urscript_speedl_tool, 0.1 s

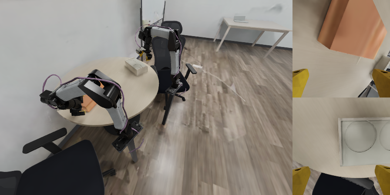R -15 473 968, -24 97 -7, -62 -10 78, 94. L -414 533 429, -9 77 63, -11 -64 76, 94. Camera 660, 1 74 68, 100 -2 0

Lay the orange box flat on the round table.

speedl(in_tool([0.000, 0.000, 0.000, 0.00, 0.00, 0.00]), a=5) # right
rq_move(1) # right
speedl(in_tool([0.000, 0.000, 0.000, 0.00, 0.00, 0.00]), a=5) # left
rq_move(0) # left
